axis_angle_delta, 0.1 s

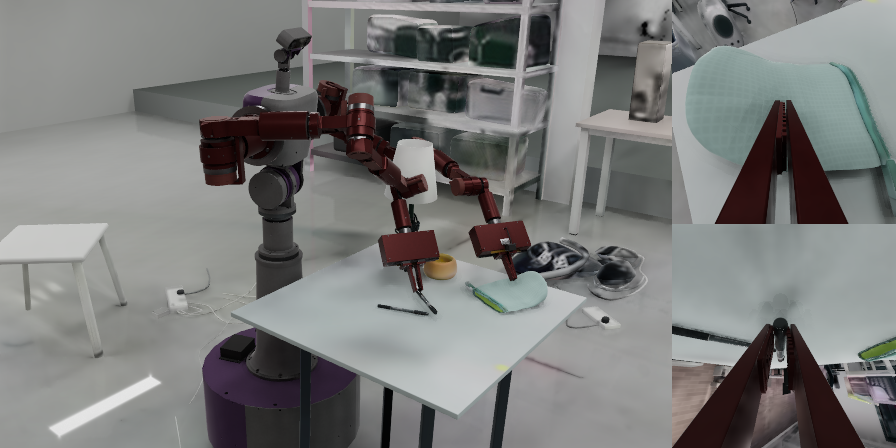R 518 -171 33, 39 -52 -76, 81 59 0, 10. L 765 -49 57, 44 -56 -71, -79 -62 0, 0. Base. Camera 911 -1850 848, -33 88 -34, 93 36 0

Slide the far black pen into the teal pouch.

right position: 0.7 -1.3 1.2; rotation: 0.15 0.41 0.90 13.1; gripper: 0.0
left position: 0.0 0.1 -0.1; rotation: 0.09 0.99 0.12 0.4
base: 0.0 0.0 0.1
